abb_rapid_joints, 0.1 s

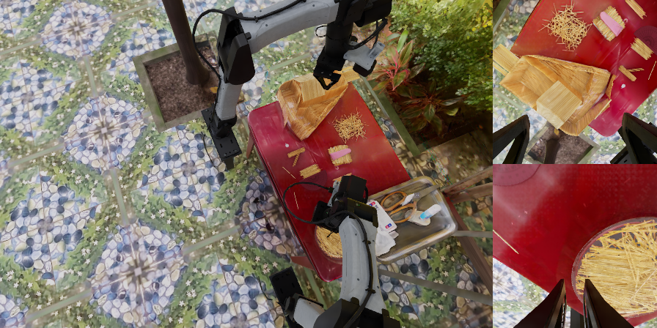R joints 47 94 60 -57 0 2, 187 -109 60, -1 0 -100, 70 -71 0, 20. L joints -4 101 111 -90 10 45, 340 254 251, 15 -19 -97, -77 -64 1, 88. Camera -49 -45 876, 10 23 -97, 92 -39 0
T_ROB_R: MoveAbsJ [47.2,94.1,60.2,-56.5,-0.1,2.4], vmax, fine, tool0;
T_ROB_R: g_MoveTo 19.6;
T_ROB_L: MoveAbsJ [-4.5,101.2,111.2,-90.2,10.4,44.7], vmax, fine, tool0;
T_ROB_L: g_MoveTo 88.1;

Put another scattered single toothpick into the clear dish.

T_ROB_R: MoveAbsJ [59.1,101.1,67.5,-56.9,0.0,-7.9], vmax, fine, tool0;
T_ROB_R: g_MoveTo 21.8;
T_ROB_L: g_MoveTo 88.8;
